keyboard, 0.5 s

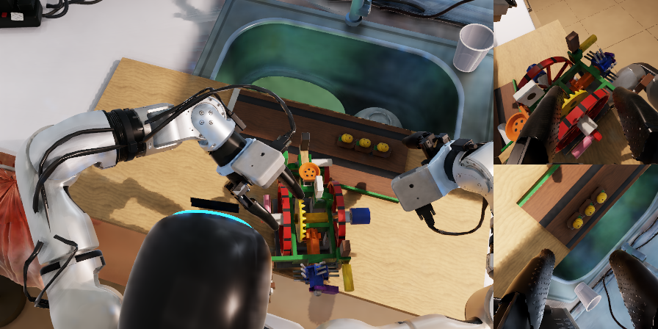R 260 720 400, -23 80 55, -52 -58 63, 51. L 52 688 304, 67 57 -49, -66 14 -74, 46. Camera 860, 0 88 47, 100 0 0

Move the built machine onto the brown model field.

L> d10 f5 w26 k11 q31 l13 x1
